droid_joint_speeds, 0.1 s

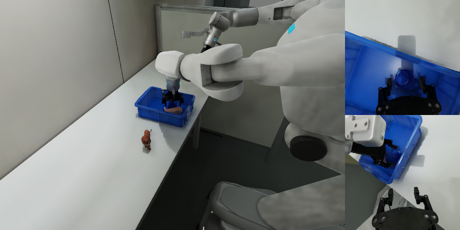R joints 66 54 -72 -87 86 56 13, 491 -172 151, 23 56 -79, 55 -75 -37, 47. L joints -77 8 102 -51 -65 44 -23, 543 -30 43, 18 -36 -92, -89 -46 1, 63. Camera 210 675 586, 34 -71 -62, -90 -43 0

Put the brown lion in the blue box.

[0.00, 0.00, 0.00, 0.00, 0.00, 0.00, 0.00, 0.33, -0.42, 0.44, -0.15, -0.64, -0.15, 0.41, 0.00, 0.09]
